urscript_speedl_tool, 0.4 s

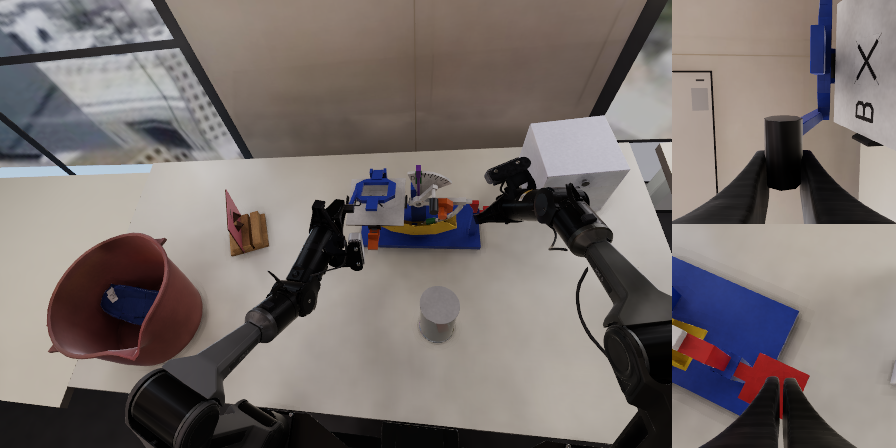R 223 743 464, -17 82 55, 96 1 29, 0. L -114 645 433, 33 19 92, -2 98 -19, 18. Camera 892, -16 84 52, 98 18 0

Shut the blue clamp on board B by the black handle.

speedl(in_tool([0.000, 0.000, 0.000, 0.00, 0.00, 0.00]), a=5) # right
rq_move(255) # right
speedl(in_tool([0.001, 0.067, -0.003, -0.10, 0.00, -0.02]), a=5) # left
rq_move(255) # left
